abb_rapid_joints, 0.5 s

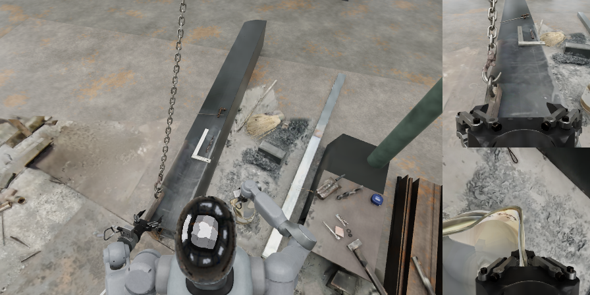R joints -23 62 -26 78 -44 -17 -65, 528 -121 -96, 25 12 -96, 89 36 27, 9. L joints 108 -82 -74 -137 -13 35 45, 303 331 156, 79 -21 -57, -25 -97 1, 97. Camera -105 -39 1382, 56 3 -82, 6 -100 0
T_ROB_R: MoveAbsJ [-23.3,62.0,-25.6,77.5,-44.0,-16.5,-65.3], vmax, fine, tool0;
T_ROB_R: g_MoveTo 9.1;
T_ROB_L: MoveAbsJ [108.4,-82.0,-74.5,-136.6,-12.9,35.4,45.5], vmax, fine, tool0;
T_ROB_L: g_MoveTo 96.6;

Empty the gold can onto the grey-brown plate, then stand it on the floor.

T_ROB_R: MoveAbsJ [-23.3,62.1,-25.5,77.3,-44.0,-16.3,-65.0], vmax, fine, tool0;
T_ROB_R: g_MoveTo 0.0;
